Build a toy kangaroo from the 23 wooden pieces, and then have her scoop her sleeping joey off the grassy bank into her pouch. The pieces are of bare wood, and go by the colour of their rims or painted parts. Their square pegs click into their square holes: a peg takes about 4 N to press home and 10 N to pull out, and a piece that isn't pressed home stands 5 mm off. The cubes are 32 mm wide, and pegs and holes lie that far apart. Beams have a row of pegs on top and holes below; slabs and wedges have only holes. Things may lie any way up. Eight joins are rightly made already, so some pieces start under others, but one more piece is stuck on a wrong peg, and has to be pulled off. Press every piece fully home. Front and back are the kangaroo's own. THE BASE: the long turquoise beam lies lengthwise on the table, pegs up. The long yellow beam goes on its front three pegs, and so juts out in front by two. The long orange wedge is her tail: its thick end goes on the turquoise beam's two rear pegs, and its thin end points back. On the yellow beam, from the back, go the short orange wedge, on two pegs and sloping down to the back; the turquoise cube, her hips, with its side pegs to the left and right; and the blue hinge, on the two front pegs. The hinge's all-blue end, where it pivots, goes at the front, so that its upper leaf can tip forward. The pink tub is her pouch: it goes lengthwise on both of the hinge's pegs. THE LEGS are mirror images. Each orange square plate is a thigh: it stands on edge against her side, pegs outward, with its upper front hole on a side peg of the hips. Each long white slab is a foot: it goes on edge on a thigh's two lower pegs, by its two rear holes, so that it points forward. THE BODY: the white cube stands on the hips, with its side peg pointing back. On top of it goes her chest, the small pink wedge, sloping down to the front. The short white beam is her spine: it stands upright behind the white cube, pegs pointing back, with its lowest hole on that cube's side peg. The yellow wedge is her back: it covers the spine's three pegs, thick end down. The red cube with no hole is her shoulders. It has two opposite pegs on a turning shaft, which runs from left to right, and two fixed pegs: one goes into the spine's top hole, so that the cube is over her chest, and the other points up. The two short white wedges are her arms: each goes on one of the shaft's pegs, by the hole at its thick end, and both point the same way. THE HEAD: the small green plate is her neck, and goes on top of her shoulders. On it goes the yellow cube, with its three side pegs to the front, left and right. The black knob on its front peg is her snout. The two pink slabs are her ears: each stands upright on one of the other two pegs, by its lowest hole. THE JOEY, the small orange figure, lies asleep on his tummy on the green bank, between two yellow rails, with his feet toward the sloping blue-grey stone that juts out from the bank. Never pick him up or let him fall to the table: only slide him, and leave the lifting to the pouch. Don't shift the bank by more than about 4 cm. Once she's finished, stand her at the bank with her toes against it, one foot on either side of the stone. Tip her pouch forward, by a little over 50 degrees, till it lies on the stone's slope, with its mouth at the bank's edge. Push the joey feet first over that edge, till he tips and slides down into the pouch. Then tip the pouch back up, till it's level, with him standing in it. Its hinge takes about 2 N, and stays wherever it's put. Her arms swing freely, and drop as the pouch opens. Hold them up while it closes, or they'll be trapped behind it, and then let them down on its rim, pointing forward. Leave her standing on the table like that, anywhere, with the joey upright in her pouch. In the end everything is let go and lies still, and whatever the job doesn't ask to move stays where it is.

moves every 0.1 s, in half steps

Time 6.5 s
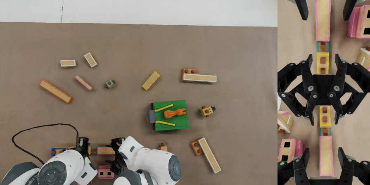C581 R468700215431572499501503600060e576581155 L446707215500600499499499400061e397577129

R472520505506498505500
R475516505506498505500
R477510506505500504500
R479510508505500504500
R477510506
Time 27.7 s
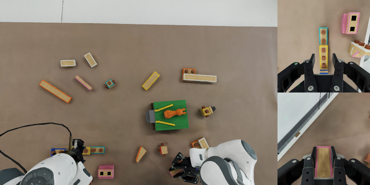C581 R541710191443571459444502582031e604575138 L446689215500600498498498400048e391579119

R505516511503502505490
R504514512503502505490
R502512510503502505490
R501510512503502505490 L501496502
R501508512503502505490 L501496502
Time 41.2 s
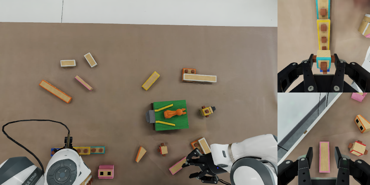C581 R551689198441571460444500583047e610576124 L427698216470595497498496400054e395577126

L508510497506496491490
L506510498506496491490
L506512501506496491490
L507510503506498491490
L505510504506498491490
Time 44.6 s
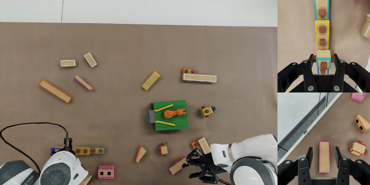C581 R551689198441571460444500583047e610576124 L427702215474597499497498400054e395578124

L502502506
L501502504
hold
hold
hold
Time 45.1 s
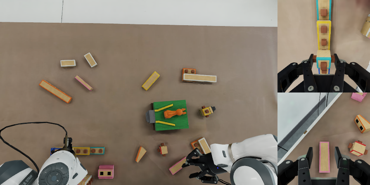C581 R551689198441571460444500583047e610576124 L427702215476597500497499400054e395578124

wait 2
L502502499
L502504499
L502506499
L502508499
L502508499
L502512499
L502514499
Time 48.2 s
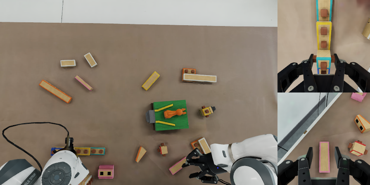C581 R551689198441571461444500583047e610576124 L427705215475597500497499400054e395577126

L496528491
L496526491
L493526490498500501490
L493528490
L493528490
L493528490
L494520492
L495512496
L496506498500500500490
L496498501
L496498501
L496498501
L496498501
L496498501
L496498501
L496498501
L496498501
L496498501
L496498501
L496498501
L496498501
L496498501
hold
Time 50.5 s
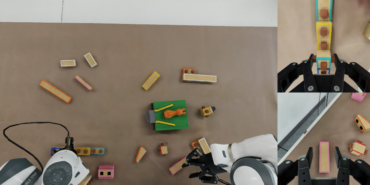C581 R551689198441571461444500583047e610576124 L427705215475597500497499400054e396577127

hold
hold
hold
hold
L501500497500500500516
L501502497500500500516
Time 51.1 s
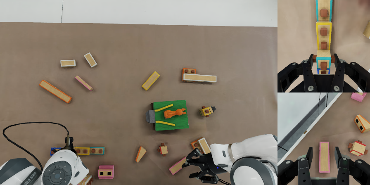C581 R551689198441571461444500583047e610576124 L427705215475597499497499400057e396577127

R494498502499502498500 L502496496500500500516
R486494505498504494500 L503490498500500500511
R469486507497512485508 L506472498
R452476511495518479508 L510456498
R437468514495524472512 L516430499
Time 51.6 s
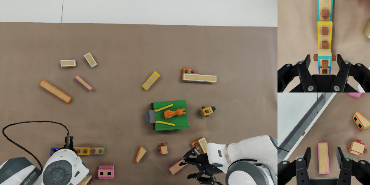C581 R548688199444574463450506586054e610577123 L427703216474596499497498400070e395577126

R429464517494528467505 L521410495
R430474519495532465509 L523406491
R435484518495534465505 L526410485
R442498518495534465509 L525432480500498493500
R448506517495534465505 L523452477500498493500
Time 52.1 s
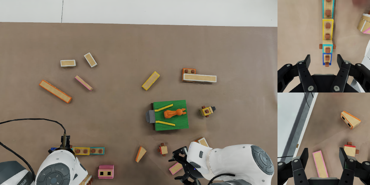C581 R536685201454584472474517595066e607577119 L428689218472596501497500400070e393578121

R451512517495534465509 L520472476498498494500
R454516518497534463506 L518484477497498492500
R456520521498534462509 L518490477497498492500
R456522524498534462505 L517492479497498492500
R454526525497534463509 L517492479497498492500
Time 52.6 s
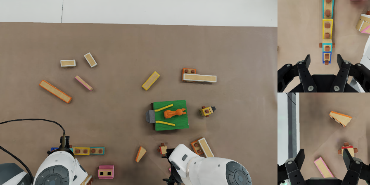C581 R527686202466592483504519598077e604577118 L429687218472596501497500400070e393579119

R452528529497534463505 L517492479497498492500
R451534531498536465507 L512492482498500494500
R448540534498536465500 L506492488
R445554533499538467500 L503496493
R440564532500538468500
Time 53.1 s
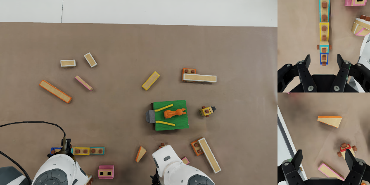C581 R519690205482598494535513593084e597576122 L431686215475597500497499400070e392579118

R438572531501536470500 L496504498
R442572528500530476500 L496506498
R447568525499524481500 L496506498
R460550523496514488500 L499506498
R468544520496508491500 L500504500
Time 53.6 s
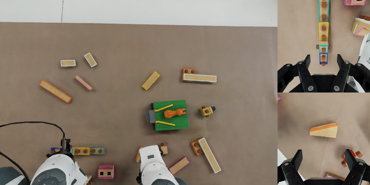C581 R512699207494600500554503584084e590576133 L430686215475597499497498400070e391579118

R471538518496506491500
R473538517497506492500
R470536513497504492500
R472536512495502493500
R475532513495500493500
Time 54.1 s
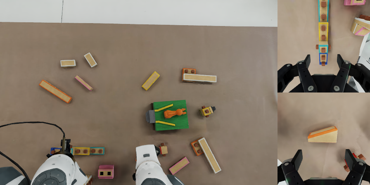C581 R511703208498600502560500580084e587576138 L430686215475597499497498400070e391579118

R477532513495500496500
R477532513
R479532512
R481528511495496496500
R481522511495496496500
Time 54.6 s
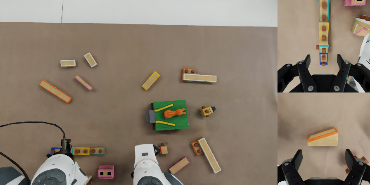C581 R510705208499600502561499579084e586576142 L430686215475597499497499400070e391579118

R482518510496496498500
R482516510494496499500
R485516510496494498500
R485516510496494498500
R486518507494496499500
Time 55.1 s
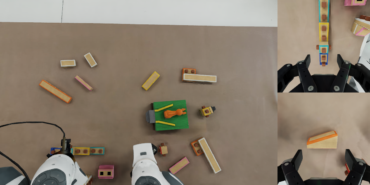C581 R509706210499600503560498580084e586577143 L430686215475597499497499400070e391579118

R490518502493498497500
R494516499494498499500
R498510497
R502502496
R505496497
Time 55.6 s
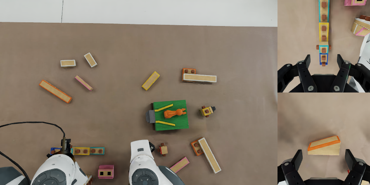C581 R507709210499600499560501580084e585578149 L430686215475597499497499400070e391579118

R506492498
R506492498
R506492498
R508494497
R508494497
R507494500
R507494500
R506494498
R506496498
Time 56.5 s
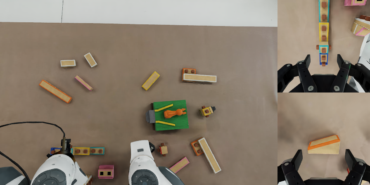C581 R507708210499600500560500580084e585577148 L430686215475597499497499400070e391579118

R505498497
R503502498
R502504496
R501504497
hold
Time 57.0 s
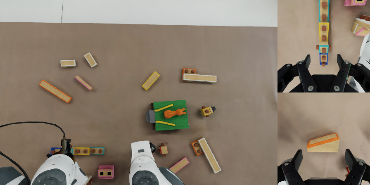C581 R508708210500600500560500580084e585577147 L430686215475597499497499400070e391579118

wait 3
R496508501
R496518501
R496526501
R496530501
R494532502
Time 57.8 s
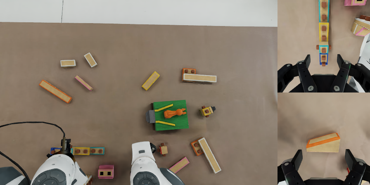C581 R509709209500600501559499581084e585577147 L430686215475597499497499400070e391579118

R491534504
R488534504
R486536505
R486538505496506501500
R486534505496506501500
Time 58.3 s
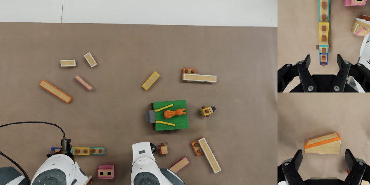C581 R509712209500600502558498582084e585578148 L430686215475597499497499400070e391579118

R485530506497506502500
R485524506497506502500
R485522506497506502500
R485520506497506502500
R485520506497506502500
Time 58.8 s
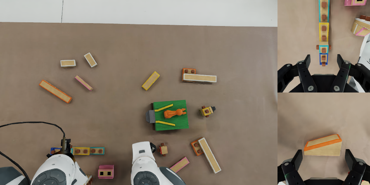C581 R509713209500600502558499581084e584578150 L430686215475597499497499400070e391579118

R486518505
R488514504
R490506502
R492500503
R497496502
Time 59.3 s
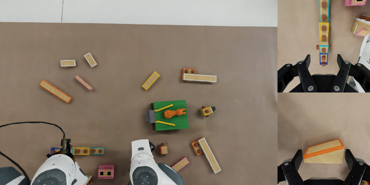C581 R507716210499600500560501580084e583579154 L430686215475597499497499400070e391579118

R500494500
R503496498
R505496497
R506496498
R506496498
R506496498
R506496498
R506496498
R506496498
R506496498
R506496498
R504496499
R504496499
R503496501
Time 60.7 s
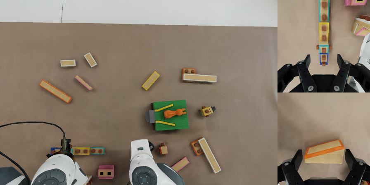C581 R507715210499600500560501580084e583579154 L430686215475597500497499400070e391579118

R503498501502500499460
R502500499502500499460
R502502499500500500460
R502502499500500500460
R502502499500500500460
